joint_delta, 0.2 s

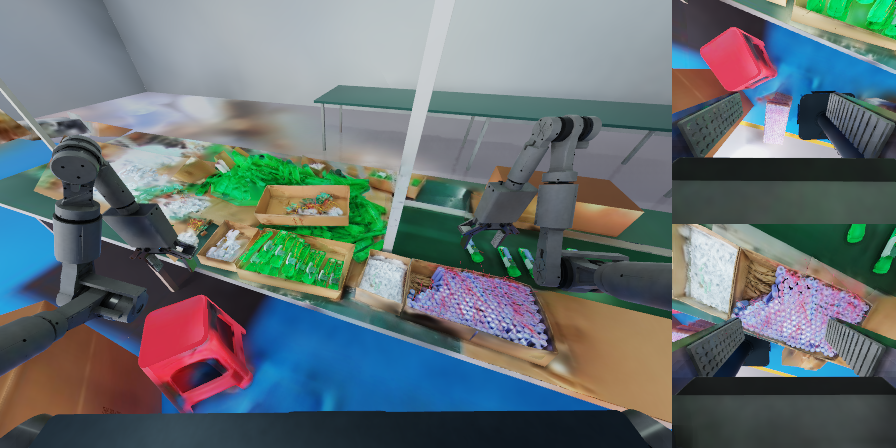R joints -53 77 119 -105 20 148 -2, 502 -407 295, -1 0 -100, 3 -100 0, 81. L joints 37 80 -91 -110 -54 149 -54, 431 418 295, 2 -2 -100, -3 -100 2, 81. Torso joints 154. Base. Camera 56 0 774, 75 0 -66, -1 -100 -1

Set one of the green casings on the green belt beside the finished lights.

B510499508
